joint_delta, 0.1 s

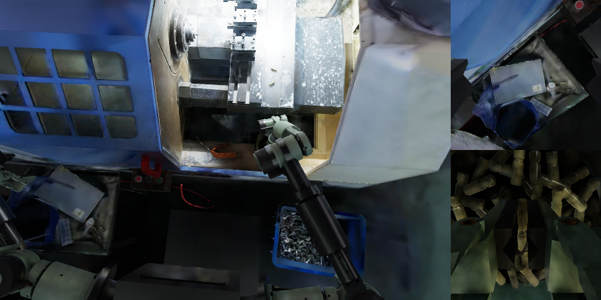R joints -4 104 -87 -53 12 -29 141, 539 -269 59, 0 0 -100, 83 -56 0, 7. L joints -1 34 -83 -120 -137 141 -63, 279 515 583, 23 -5 -97, -63 -77 -10, 75. Camera 196 -113 1340, 23 5 -97, 8 -100 -3

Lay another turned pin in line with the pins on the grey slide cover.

R516498503482502501497493
